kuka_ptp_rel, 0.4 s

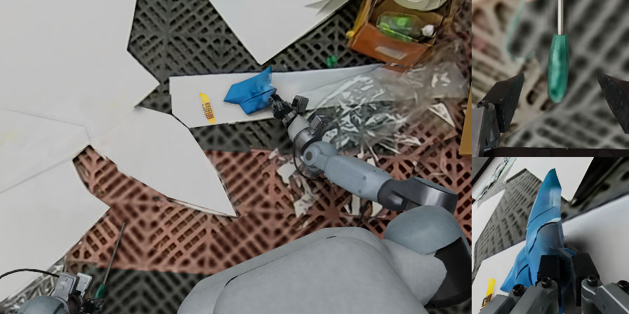R joints -58 62 -15 57 85 26 -10, 510 -243 49, 92 13 -38, -14 -78 -61, 9. L joints -6 -2 108 -100 -54 22 3, 128 485 96, -1 0 -100, -63 -78 1, 68. Camera 142 28 1333, 16 -7 -98, -38 -92 0

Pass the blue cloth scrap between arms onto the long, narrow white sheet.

R: PTP_REL {A1 -0.02, A2 0.11, A3 0.03, A4 -0.12, A5 -0.06, A6 0.11, A7 0.04}
R: GRIP(39.9)
L: GRIP(68.4)
